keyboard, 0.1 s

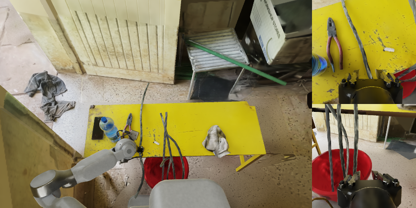R 198 1502 213, -22 51 83, 96 -2 27, 31. L -127 1308 400, 12 94 31, 94 -1 -34, 44. Camera 1912, -2 88 47, 100 2 0

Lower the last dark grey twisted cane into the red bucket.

R> d12 r16 w4 k2 q5 l1 z8 L> d2 r1 w20 k2 q4 j2
